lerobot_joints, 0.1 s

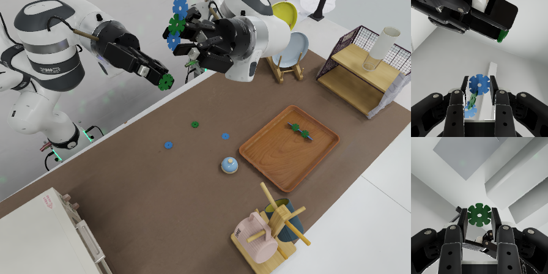R joints 40 -29 -14 -120 -107 155 -126, 555 -207 612, 100 7 4, -2 70 -71, 32. L joints -33 24 -14 -62 -113 128 -95, 564 -172 682, 3 -90 43, 94 -12 -32, 32. Camera 877 -376 957, -42 36 -83, 65 76 -1
{"right_j1.pos": 40.5, "right_j2.pos": -29.2, "right_j3.pos": -14.3, "right_j4.pos": -120.2, "right_j5.pos": -107.0, "right_j6.pos": 154.8, "right_j7.pos": -125.9, "right_grip.pos": 36, "left_j1.pos": -32.9, "left_j2.pos": 24.2, "left_j3.pos": -14.5, "left_j4.pos": -62.5, "left_j5.pos": -113.3, "left_j6.pos": 128.3, "left_j7.pos": -94.9, "left_grip.pos": 36}

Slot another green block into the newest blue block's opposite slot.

{"right_j1.pos": 40.4, "right_j2.pos": -27.7, "right_j3.pos": -13.7, "right_j4.pos": -116.5, "right_j5.pos": -103.4, "right_j6.pos": 154.2, "right_j7.pos": -129.3, "right_grip.pos": 0, "left_j1.pos": -32.9, "left_j2.pos": 24.2, "left_j3.pos": -14.5, "left_j4.pos": -62.5, "left_j5.pos": -113.3, "left_j6.pos": 128.3, "left_j7.pos": -94.9, "left_grip.pos": 0}
